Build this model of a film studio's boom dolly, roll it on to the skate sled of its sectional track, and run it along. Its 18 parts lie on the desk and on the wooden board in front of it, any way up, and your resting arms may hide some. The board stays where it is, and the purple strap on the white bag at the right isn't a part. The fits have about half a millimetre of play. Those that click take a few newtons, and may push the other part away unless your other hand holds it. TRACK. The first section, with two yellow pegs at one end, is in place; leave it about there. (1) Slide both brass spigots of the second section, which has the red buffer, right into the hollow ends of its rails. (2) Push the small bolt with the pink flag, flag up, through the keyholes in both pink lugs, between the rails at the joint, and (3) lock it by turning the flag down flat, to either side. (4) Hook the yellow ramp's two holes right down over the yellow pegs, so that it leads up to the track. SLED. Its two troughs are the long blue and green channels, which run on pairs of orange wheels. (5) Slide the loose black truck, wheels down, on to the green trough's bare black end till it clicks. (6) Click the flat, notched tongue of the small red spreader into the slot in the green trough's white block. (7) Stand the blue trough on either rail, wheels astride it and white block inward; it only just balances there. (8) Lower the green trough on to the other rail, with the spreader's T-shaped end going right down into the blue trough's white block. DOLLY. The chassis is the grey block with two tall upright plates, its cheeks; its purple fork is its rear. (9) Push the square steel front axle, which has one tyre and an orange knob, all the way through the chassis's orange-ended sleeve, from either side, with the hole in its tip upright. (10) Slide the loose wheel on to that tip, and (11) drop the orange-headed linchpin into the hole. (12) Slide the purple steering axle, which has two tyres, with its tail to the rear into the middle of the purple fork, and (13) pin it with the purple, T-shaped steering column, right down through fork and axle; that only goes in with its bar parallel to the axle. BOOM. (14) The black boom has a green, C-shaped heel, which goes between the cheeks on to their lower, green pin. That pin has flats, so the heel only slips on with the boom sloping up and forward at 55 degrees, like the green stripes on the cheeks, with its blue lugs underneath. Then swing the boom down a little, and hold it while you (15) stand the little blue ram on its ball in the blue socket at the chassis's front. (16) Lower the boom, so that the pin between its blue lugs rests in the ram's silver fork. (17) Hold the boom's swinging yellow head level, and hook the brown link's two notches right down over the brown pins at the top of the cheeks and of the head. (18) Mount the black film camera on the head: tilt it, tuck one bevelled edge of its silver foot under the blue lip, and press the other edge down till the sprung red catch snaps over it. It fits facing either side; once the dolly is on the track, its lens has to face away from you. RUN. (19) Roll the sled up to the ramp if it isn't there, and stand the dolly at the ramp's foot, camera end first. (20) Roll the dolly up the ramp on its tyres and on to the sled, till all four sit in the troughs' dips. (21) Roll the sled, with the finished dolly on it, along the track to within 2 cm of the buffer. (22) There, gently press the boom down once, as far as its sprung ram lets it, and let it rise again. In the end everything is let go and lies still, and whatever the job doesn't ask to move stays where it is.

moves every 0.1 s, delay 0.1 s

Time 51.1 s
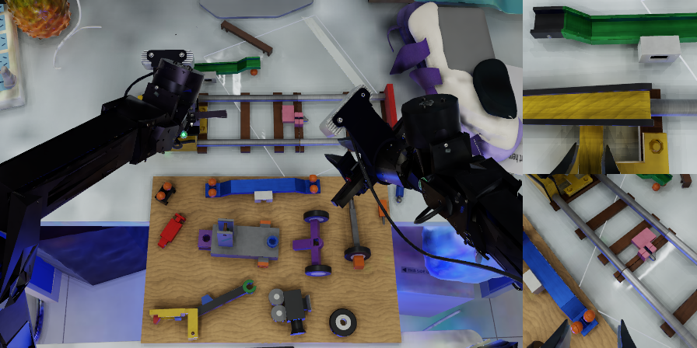C568 R526682331443567548564500577026 L466708361500582557600500501014

L500505499
L500504500
L500503500
hold
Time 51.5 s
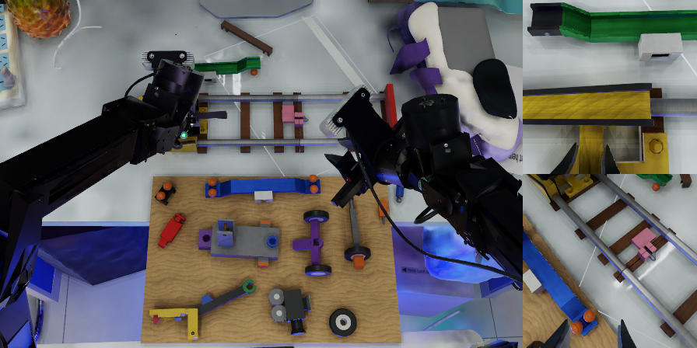C568 R526682331443567548564500577026 L466709361500582557600500501014

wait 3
L500501499499500500514
L500501499499500500510
L500501499500500500507
hold
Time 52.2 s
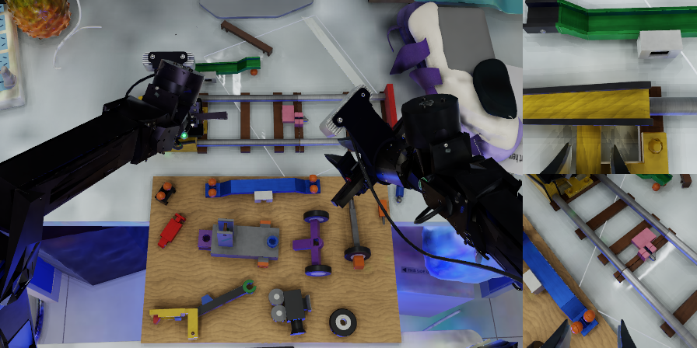C568 R526682331443567548564500577026 L466710361501583556600499500023

hold
L498499500
L499496498
L499493496
L499485491
